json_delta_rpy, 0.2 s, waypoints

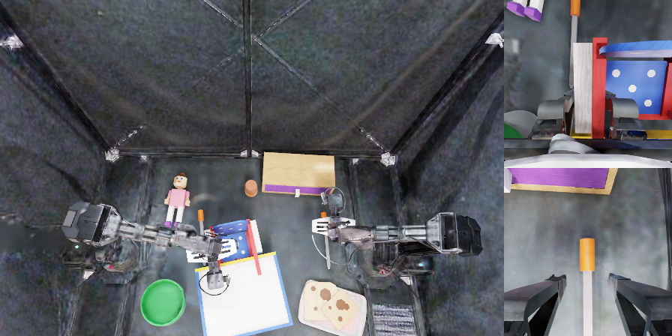R 124 -299 56, 44 0 -90, 1 -100 1, 42. L -3 115 146, 16 8 -98, 23 -97 -4, 28. Camera -231 -23 1260, 43 1 -90, 2 -100 0

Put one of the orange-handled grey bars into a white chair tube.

{"right": {"position": {"x": 7.3, "y": -0.8, "z": -16.0}, "rotation": {"roll": -0.4, "pitch": 0.0, "yaw": 0.0}, "grip": 0.66}, "left": {"position": {"x": -1.8, "y": 0.7, "z": -6.8}, "rotation": {"roll": 0.0, "pitch": 0.2, "yaw": -0.3}, "grip": 0.00}}
